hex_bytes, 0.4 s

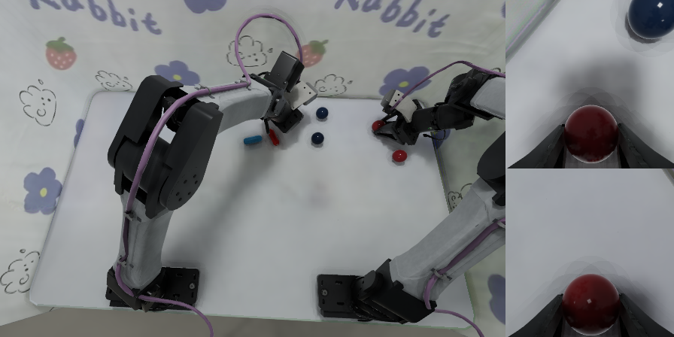R 354 586 327, -49 82 29, 53 1 85, 34. L 95 583 358, 39 87 30, 61 0 -79, 35. Camera 606, -2 94 33, 100 2 0

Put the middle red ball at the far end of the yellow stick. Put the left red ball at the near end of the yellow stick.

A5471568F85881E7A1C1E81D7D75497E181480DC13
